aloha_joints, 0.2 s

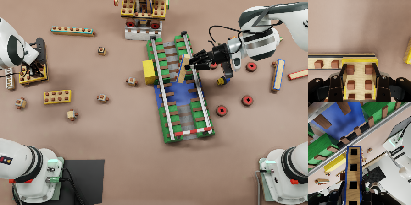R joints 8 14 16 -135 90 118 67, 401 -115 181, -15 92 -35, -85 6 52, 32. L joints -15 9 21 -147 -10 155 91, 442 588 48, -1 -2 -100, -97 -23 1, 45. Camera -93 19 1035, 35 1 -94, 0 -100 -1
[-0.265, 0.165, 0.372, -2.570, -0.168, 2.714, 1.593, 0.51, 0.141, 0.247, 0.282, -2.348, 1.567, 2.060, 1.168, 0.36]

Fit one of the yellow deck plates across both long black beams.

[-0.265, 0.162, 0.373, -2.563, -0.166, 2.706, 1.591, 0.06, 0.141, 0.247, 0.282, -2.348, 1.567, 2.060, 1.168, 0.00]
